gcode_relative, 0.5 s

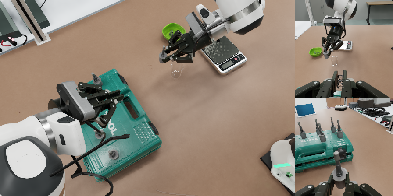R 523 -304 150, 25 84 -48, 96 -28 -1, 26. L 409 -62 283, 7 -89 -44, -100 -7 -1, 14. Camera 152 15 810, 36 -24 -90, -53 -85 1

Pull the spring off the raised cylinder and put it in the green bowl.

T1 G91 G1 X-2.1 Y-202.7 Z-21.3 A-0.1 B-0.1 C-17.3 S0.0
T2 G91 G1 X0.0 Y0.0 Z0.0 A0.0 B0.0 C0.0 S0.0
